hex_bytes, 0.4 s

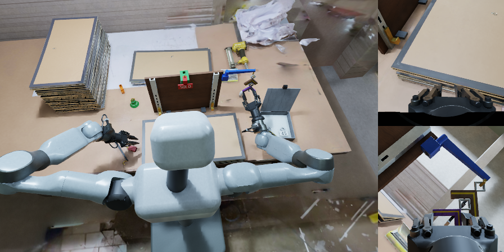R 326 1011 777, -24 -24 94, 71 -71 0, 55. L -311 1128 511, 58 79 21, 34 0 -94, 27. Camera 1215, -1 88 47, 100 1 0

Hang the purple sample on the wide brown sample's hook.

7CE7DA837800800800D3F800800800800800800B33
